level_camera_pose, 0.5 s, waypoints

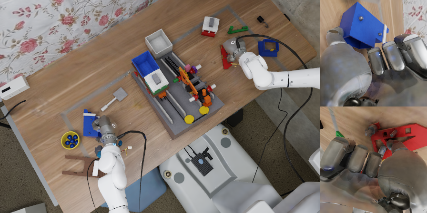R 343 1199 573, 26 96 12, 7 10 -99, 6, tips -54 -154 231, -53 -165 232, -29 -143 139, -8 -143 134, 11 -149 126. L -280 1160 178, -80 60 4, 6 0 100, 62, tips -72 132 222, -73 209 223, -33 153 124, -12 156 120, 8 161 112. Camera 1205, 0 97 24, 100 0 0
R586800393526596512507510401006t500500500i500500500m500500500r500500500l500500500 L430790295420560504506500600062t500500500i500500500m500500500r500500500l500500500

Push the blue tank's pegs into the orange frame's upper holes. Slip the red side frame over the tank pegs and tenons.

R586790393526596512507511401000 L430779295420560505506500600020
